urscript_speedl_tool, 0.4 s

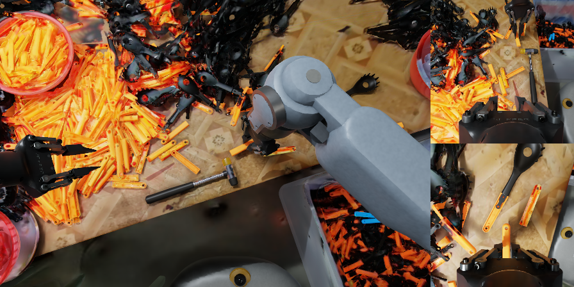R 70 705 117, -15 99 -8, 46 0 -89, 12. L -217 564 67, 54 82 19, 33 0 -94, 29. Camera 736, 0 99 17, 100 0 0

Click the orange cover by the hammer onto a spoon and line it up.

speedl(in_tool([0.070, -0.007, -0.060, 0.17, 0.00, 0.97]), a=5) # right
rq_move(255) # right
speedl(in_tool([0.000, 0.000, 0.000, 0.00, 0.00, 0.00]), a=5) # left
rq_move(180) # left
